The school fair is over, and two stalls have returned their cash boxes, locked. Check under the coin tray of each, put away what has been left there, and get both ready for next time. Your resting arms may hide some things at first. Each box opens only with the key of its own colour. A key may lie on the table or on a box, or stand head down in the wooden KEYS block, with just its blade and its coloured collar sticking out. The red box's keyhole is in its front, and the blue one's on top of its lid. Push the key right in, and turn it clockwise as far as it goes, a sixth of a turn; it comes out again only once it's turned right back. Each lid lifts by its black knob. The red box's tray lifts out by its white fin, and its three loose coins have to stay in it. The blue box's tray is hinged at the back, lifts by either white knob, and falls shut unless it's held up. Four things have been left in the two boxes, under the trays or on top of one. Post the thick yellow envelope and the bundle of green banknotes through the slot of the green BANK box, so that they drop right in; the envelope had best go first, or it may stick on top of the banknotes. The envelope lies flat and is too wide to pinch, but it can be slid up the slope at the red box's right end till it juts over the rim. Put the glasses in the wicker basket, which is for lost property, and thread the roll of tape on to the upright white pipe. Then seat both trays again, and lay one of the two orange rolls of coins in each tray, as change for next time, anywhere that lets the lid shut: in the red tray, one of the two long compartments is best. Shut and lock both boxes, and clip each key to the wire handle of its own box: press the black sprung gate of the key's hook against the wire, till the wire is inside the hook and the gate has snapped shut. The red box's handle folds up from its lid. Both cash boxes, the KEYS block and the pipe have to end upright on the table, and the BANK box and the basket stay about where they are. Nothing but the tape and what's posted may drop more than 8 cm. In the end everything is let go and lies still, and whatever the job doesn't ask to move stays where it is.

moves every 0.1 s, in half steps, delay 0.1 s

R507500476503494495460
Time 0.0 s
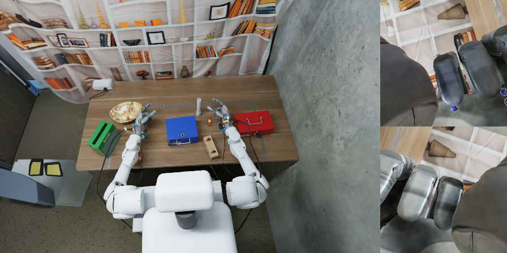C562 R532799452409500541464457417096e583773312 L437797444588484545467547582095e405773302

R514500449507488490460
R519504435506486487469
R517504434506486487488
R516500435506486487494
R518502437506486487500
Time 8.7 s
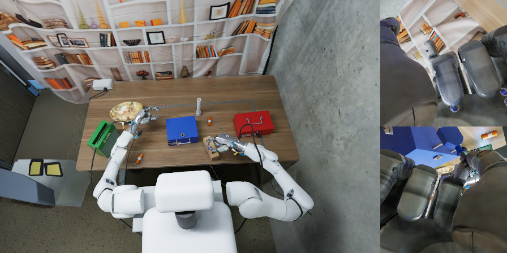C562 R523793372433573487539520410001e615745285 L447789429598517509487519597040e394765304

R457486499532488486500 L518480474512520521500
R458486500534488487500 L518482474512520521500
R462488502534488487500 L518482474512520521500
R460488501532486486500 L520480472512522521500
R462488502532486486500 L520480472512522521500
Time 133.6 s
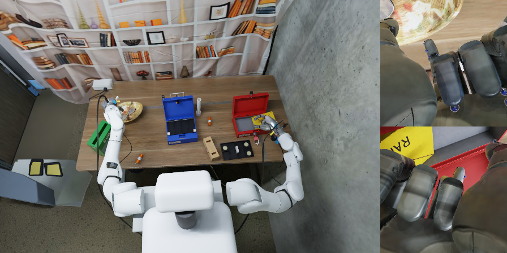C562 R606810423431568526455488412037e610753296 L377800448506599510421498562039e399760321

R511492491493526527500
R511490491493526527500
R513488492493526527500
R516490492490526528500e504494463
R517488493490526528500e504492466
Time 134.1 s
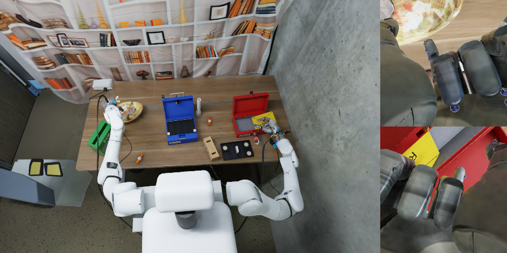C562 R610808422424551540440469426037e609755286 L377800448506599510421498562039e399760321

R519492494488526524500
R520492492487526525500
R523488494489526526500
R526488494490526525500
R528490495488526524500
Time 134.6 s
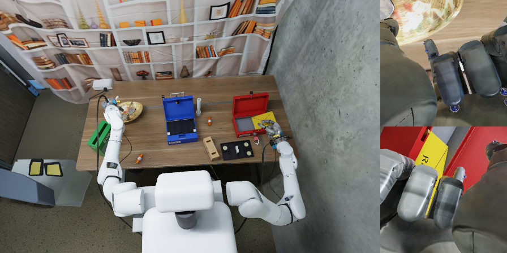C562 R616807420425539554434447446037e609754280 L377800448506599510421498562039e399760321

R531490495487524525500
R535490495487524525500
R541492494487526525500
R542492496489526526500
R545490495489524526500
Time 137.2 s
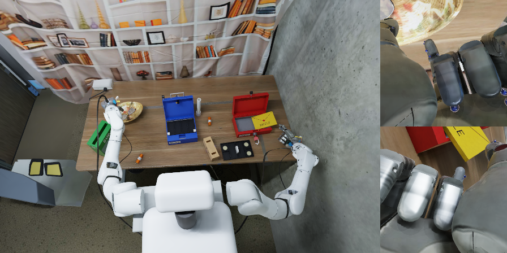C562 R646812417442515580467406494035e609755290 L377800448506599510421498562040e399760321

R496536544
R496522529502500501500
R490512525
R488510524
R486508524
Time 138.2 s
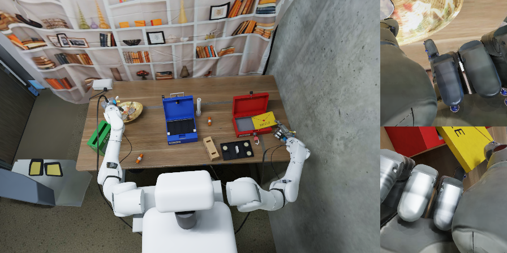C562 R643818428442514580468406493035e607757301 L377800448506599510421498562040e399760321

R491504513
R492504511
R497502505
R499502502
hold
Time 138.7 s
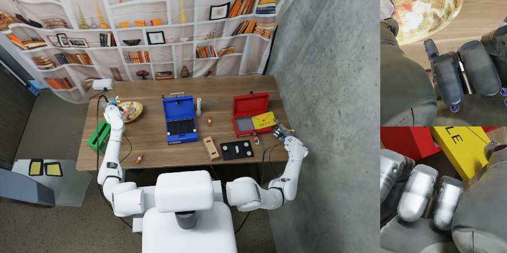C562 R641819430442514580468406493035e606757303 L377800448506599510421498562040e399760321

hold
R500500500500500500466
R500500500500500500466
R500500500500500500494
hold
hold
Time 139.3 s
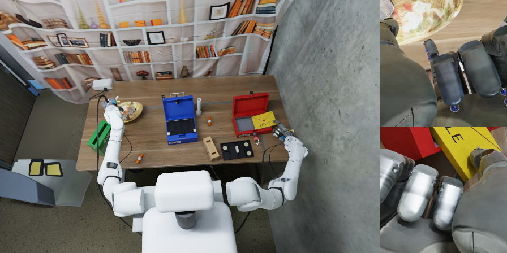C562 R641819430442514580468406493006e607757302 L377800448506599510421498562040e398760320

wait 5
R505474496 L519490491505506496500
R510446492 L535482481507510493500
R505422489504498498497 L539478476509510491500
R495418482505498496497 L536478476509510491500
R489438480 L527484482505508493500
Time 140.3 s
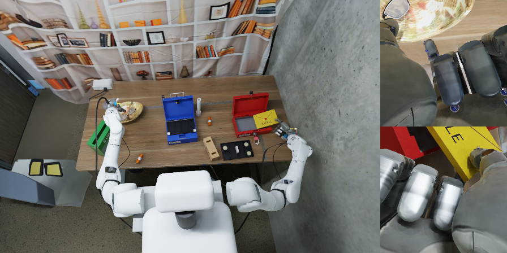C562 R641808428442514580468406493006e608756298 L384797444513598515426500567040e397762314

R473454483507494493497 L528482481506508495500
R454464485515492489497 L538476478509510491500
R441470483518490485497 L544476472510512490500
R438470481518488485497 L541474473510512490500
R438466483518488485497 L540474474509512491500
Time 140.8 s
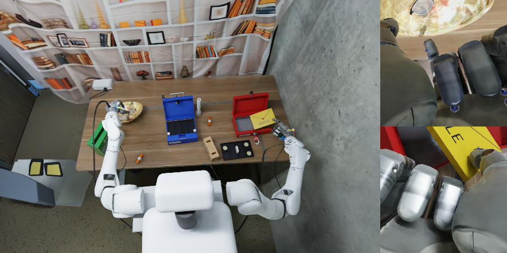C562 R632800424439512578461410482006e607758287 L393793439521596519431501573040e396765307

R438468483518488488497 L540474474509512491500
R435470484518488488497 L540474474510512490500
R437470482516488487497 L540476474510510490500
R437472482516488487497 L541476473510510490500
R435472484518488485497 L544476472510512490500
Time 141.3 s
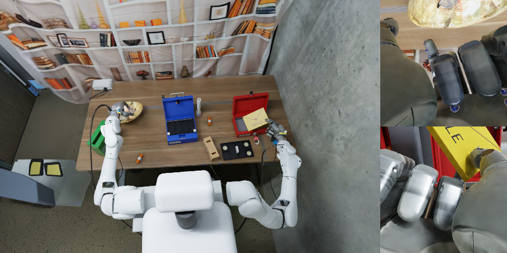C562 R618793420433508574453419466006e603761275 L403787433531592523439501579040e396768298

R434472483516488487497 L541476473509512491500
R432472482518488488497 L540476474509512491500
R434472483518488488497 L542474476510512490500
R434476483516488487497 L540476474510510490500
R434474483516488487497 L541476473510510490500
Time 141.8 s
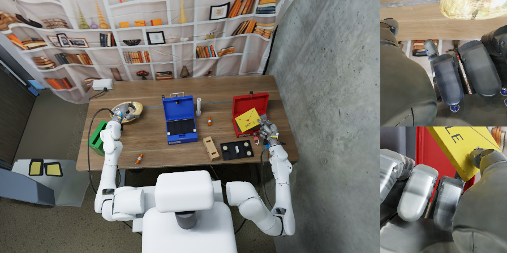C562 R602786416427507568447433448006e599762266 L415780426543587526449499586040e397770290

R435474481515488489497 L543476474510512490500
R435474481515488489497 L543476474509512491500
R435472481518488488497 L540476474509510491500
R434474483518488488497 L542476476510510490500
R435476481516490487497 L543476474510512490500
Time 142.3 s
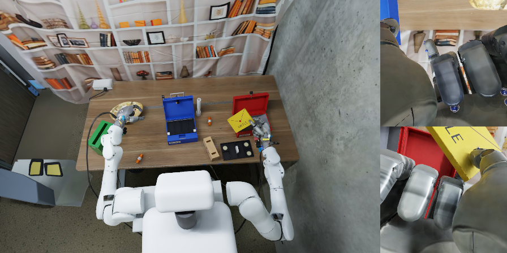C562 R587780412421506561445448435006e596762261 L426775420553580528458496590040e400772283

R435474481516490487497 L541476473510512490500
R437472482517488490497 L540476474510512490500
R437474482517488490497 L540478474509510491500
R437474482516488487497 L540478474509510491500e523512482
R437474482516488487497 L543476474510512490500e523512484
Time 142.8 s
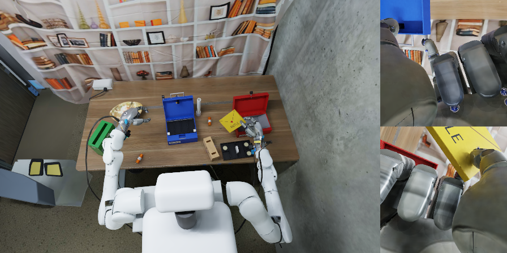C562 R573774408417507555446463424006e594762258 L436770414561574528466493594040e402774278

R438472483516490487497 L543476474508512489500
R437474482515490489497 L542476476508512489500
R438472481517488490497 L543476474510512490500
R439472482518488488497 L542478476509510491500
R438472483516488487497 L543478474509510491500
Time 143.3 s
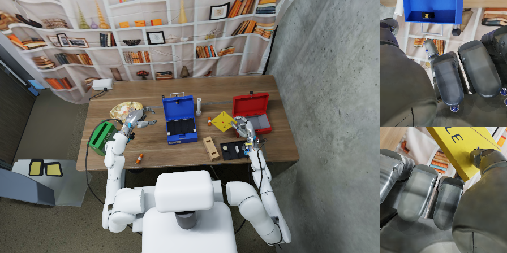C562 R557768404413510548451483415006e593763258 L447763407571565526476488596040e407776274

R438470483516490487497 L546476473510512490500
R438468483518490488497 L547478475508514489500
R438470483517488490497 L544480475508512489500
R438470483516488487497 L544480475510512490500
R438468483516490487497 L546480473507512490500
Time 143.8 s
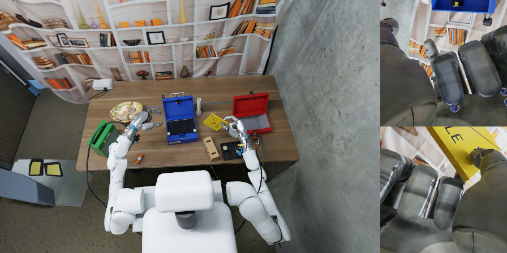C562 R544762400411514542457499410006e593764259 L457758402579557524484482597040e409777272

R438468483518488488497 L547480475507512490500
R438468483518488488497 L547478475510512490500
R440468485518490488497 L548478473510512490500
R438468483518490488497 L546480473508512489500
R438468483518488488497 L546478473508512489500
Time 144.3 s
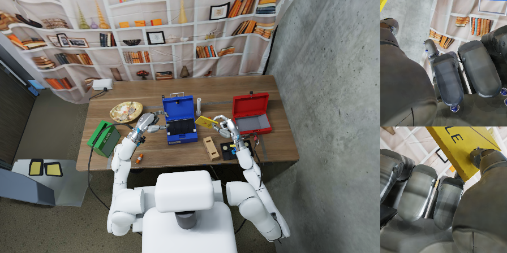C562 R527755396409520536467519407006e594765263 L469751394586547519493475596040e413778270

R445470484515488489497 L542480478507512490500
R453472487513490492497 L538484480506510492500
R461478490512492494497 L530486485505508493500
R477486494507496497497 L519492491503506495500
R482486495505498496497 L515494493
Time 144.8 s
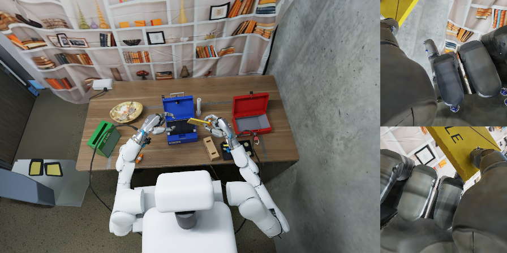C562 R517751393408524532475530408006e594766266 L476748390590541515498471596040e415779270

R480488493505498496497 L513492495502504497500
R480486493507496497497 L516490492503504495500
R483488496505496496497 L513492495
R486488495505496496497 L512494494502502497500
R486490495505496496497 L512494494502504497500
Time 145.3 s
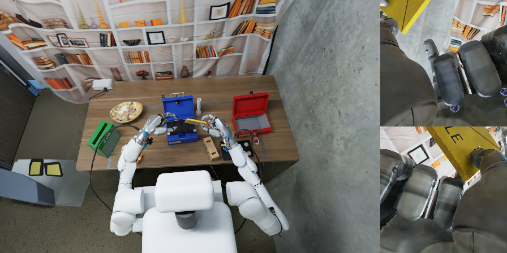C562 R513749392408526531479535409005e594767268 L479746389591539513500469595040e416779270

R485490494504498498497 L512494494
R486492495504498498497 L511494495501502498500
R492494497 L507494497
R498494499 L504498498
hold
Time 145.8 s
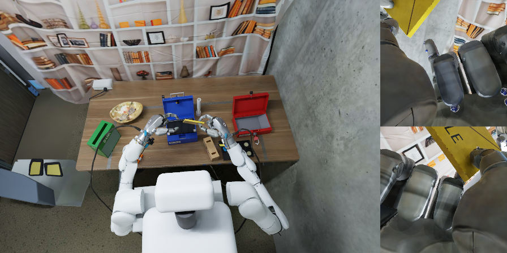C562 R511748391408527530481537409005e594767269 L481746388592537512501468595040e417779271

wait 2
L521494508
L540488513500502500500
L547482513
L542486510
L530490506
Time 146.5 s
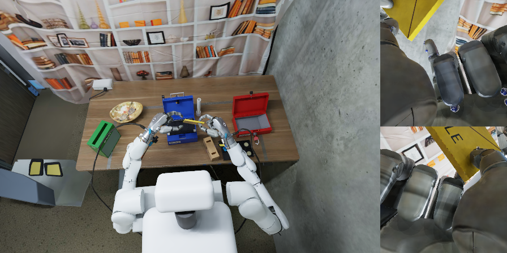C562 R511748391408526530481537409005e594767269 L488744390592538511501468595040e419780274

L524496504
L521498505
L521500505
L515500503
L512502501
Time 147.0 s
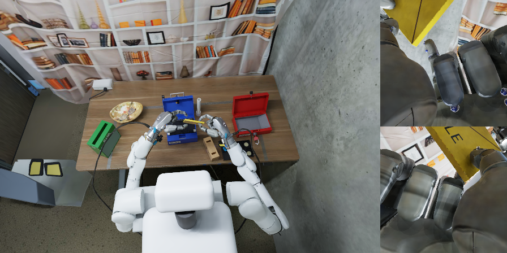C562 R511748391408526530481537409005e594767269 L493744391592537511502468595040e421781276

L512504504
L515506503
L515504503
L509502501
hold
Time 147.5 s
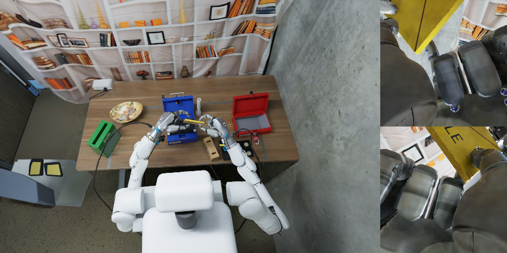C562 R511748391408526530481537409005e594767269 L496745391592537511502468595040e422781276

hold
hold
hold
L502500501500502500460
L500500500500502500460
L500500500499500502488
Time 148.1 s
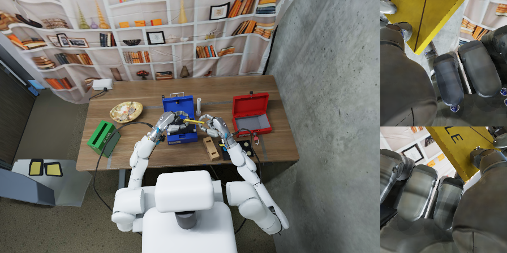C562 R511748391408526530481537409005e594767269 L496745392592537511502468595009e422781276

hold
hold
hold
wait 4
R500500500500500500533
R500500500500500500533
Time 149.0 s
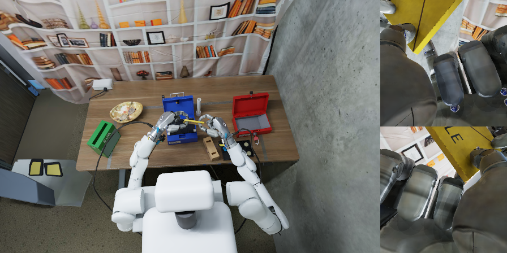C562 R511747391408526530481537409013e594767269 L496745392592538511502468595006e422781276

R500502500500500500522
R500502500 L499496502
L499496502
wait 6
R519494494 L477506508
R538488488 L451514517
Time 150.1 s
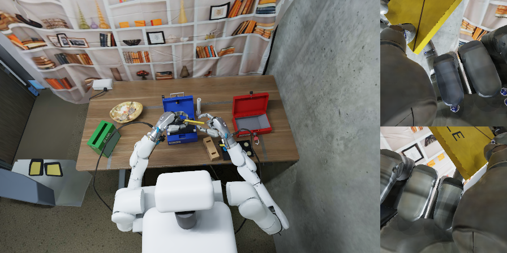C562 R511747391408526530481537409034e595766269 L495745391592538510502468595006e422781276

R543482491494504501500 L433520519497494498497
R537476496490508503500 L429518514495490494497
R530480499487512505500 L430512502494486491497
R528486502483514507500 L428512498494482491497
R524502504480518508500 L429508494494480488497
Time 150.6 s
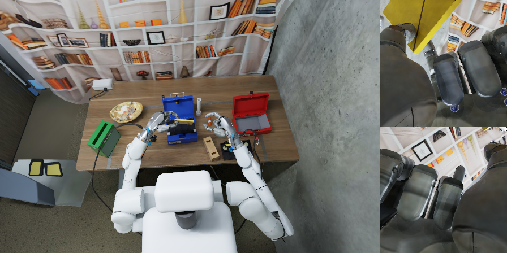C562 R521743390410525535472527408034e596762261 L479747394593532517492471595006e419780271

R523512506480518508500 L429506494494480488497
R527526504480518508500 L429508494494480488497
R529536504479520505500 L429508494494480488497
R532542500480520503500 L429508494492480490497
R530540499483518503500 L429506494494480491497
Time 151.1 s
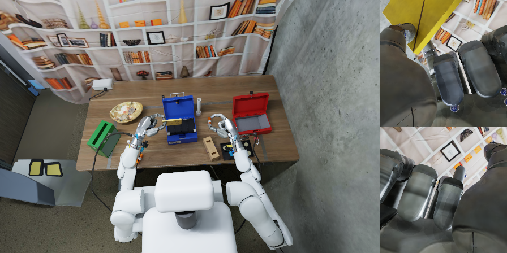C562 R528749392415528545456510411034e592761253 L462748393592523532474477594006e423779260

R530542499484516501500 L429506494494480491497
R530544496484516501500 L430506495494480491497
R530544496486516500500 L430506495494480491497
R530544496486514500500 L431506493494482491497
R531542495487514498500 L430506492494482491497
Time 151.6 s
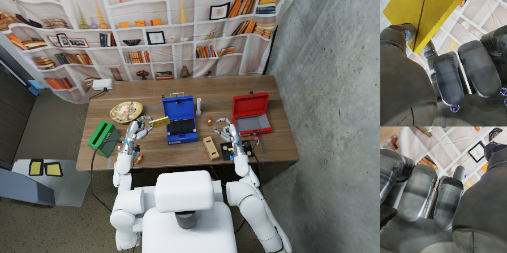C562 R536760392422533553444499417034e589759246 L445748392587517545457484589006e426777252

R531544495487516498500 L429506494495480494497
R529544494487516498500 L429506494495480494497
R527544492487516498500 L430504492496480492497
R527544492488516496500 L431504493495480494497
R527544492488516496500 L431506493495480494497
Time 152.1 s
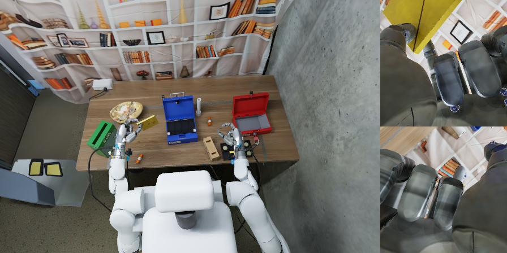C562 R544771391431542559433493427034e586757242 L428749391579514559442491581006e430775247

R527544492488516496500 L431504493495480494497
R527544492488516496500 L430504492495480494497
R526544491490516498500 L431502493496482495497
R527544490491516496500 L431504493496482495497
R525548488489516495500 L430504495495480497497
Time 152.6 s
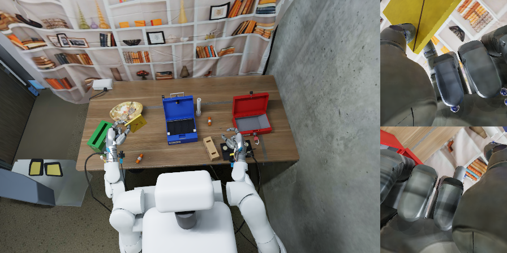C562 R552781390442549564422489438034e583758240 L411750390570512571429497570006e433774245

R525550488487516494500 L430502492495480497497
R524548490487518494500 L431502493495480497497
R523544492489518495500 L431502493496482495497
R521544491489518495500 L431500493497482498497
R521546491490518493500 L430500495497480498497
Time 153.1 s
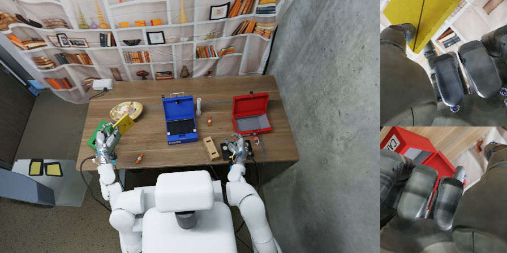C562 R559793387455559567413489452034e578761240 L394751388557513581418503558006e435775246

R520548489490520493500 L430500495497480498497
R520550489489520492500 L433500494497482498497
R514550490489520492500 L430500495496482499497
R513548492491520491500 L430500495496482499497
R510550492490520493500 L430498495497482498497
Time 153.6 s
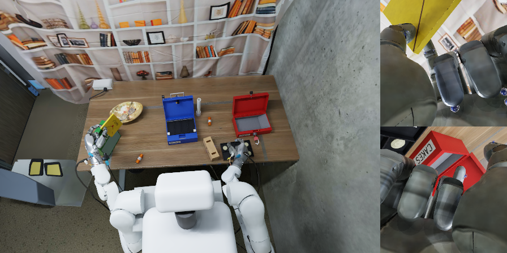C562 R565804385473568569405493469034e571765243 L377752387544515589410507543006e434776249

R509554491490518493500 L431498493496482499497
R503532495495510497500 L458498497497488500497
R501530496495508497500 L463496496497490500497
R505530496496510495500 L462498498498490499497
R502534497496510495500 L456498496497490500497
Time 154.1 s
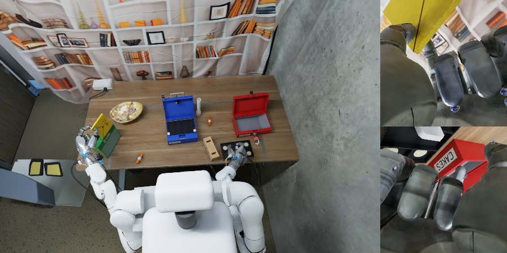C562 R567813383484572567402497481034e564770246 L365751386534517593406509532006e433777252

R502522497497506498500 L474500499499494502497
R501518498497504498500 L478500499499494502497
R501516498497504498500 L478502499
R500518497497506498500 L478502499498496499497
R501514498e474504502 L480502498498494499497
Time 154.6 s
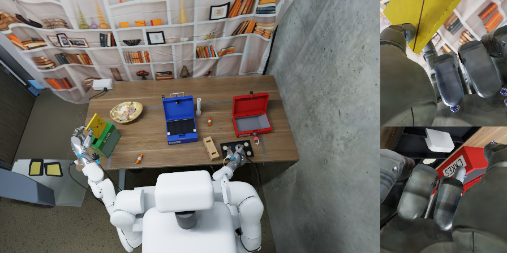C562 R567818383489574566401499486034e560772248 L359752386529518594404509528006e432778254

R501514498498504499500 L484500498
R502514497 L486498500499496502497
R504512498500504497500 L484500498
R504510498 L486502500498496499497
R501506498 L491502499
